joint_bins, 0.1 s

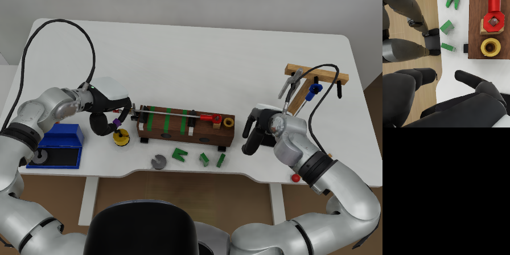R joints -36 -77 45 -19 14 50 35, 307 -216 134, -18 32 -93, 96 -14 -24, 27, tips -10 90 191, -11 133 194, -17 98 120, -37 101 116, -58 102 120. L joints -79 64 -91 23 -1 -24 -30, 366 129 131, -8 -5 -100, 75 -66 -3, 14, tips -6 88 195, -5 118 198, 5 92 125, 26 97 121, 46 100 126. Camera -22 -13 868, 45 -7 -89, -5 -100 5

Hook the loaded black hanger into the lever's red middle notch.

128 128 128 128 128 128 128 87 128 128 128 128 128 128 128 128 128 128 128 128 128 128 128 128 130 128 116 127 148 128 0 128 128 128 128 128 128 128 128 128 128 128 128 128 128 128
